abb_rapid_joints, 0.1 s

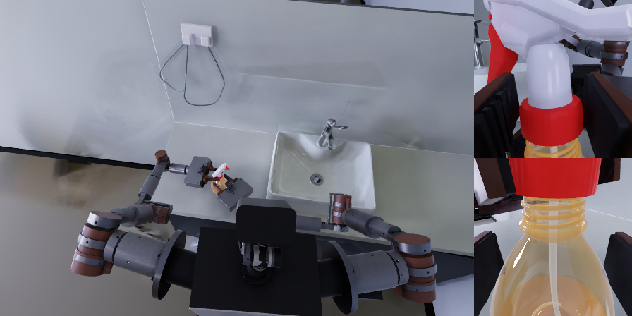R joints -55 94 12 -70 -61 36 99, 438 147 95, 67 74 -8, 74 -67 0, 61. L joints -114 -88 84 -50 -102 100 107, 444 157 141, -21 -95 22, -98 20 -6, 36. Camera -179 47 1272, 54 2 -84, 7 -100 2
T_ROB_R: MoveAbsJ [-55.2,94.0,11.7,-69.5,-60.7,35.9,98.6], vmax, fine, tool0;
T_ROB_R: g_MoveTo 60.5;
T_ROB_L: MoveAbsJ [-114.4,-88.2,83.8,-50.5,-101.7,99.9,107.3], vmax, fine, tool0;
T_ROB_L: g_MoveTo 36.2;

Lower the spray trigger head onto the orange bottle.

T_ROB_R: g_MoveTo 54.7;
T_ROB_L: MoveAbsJ [-114.3,-88.3,83.7,-50.0,-101.5,99.7,107.7], vmax, fine, tool0;
T_ROB_L: g_MoveTo 19.9;
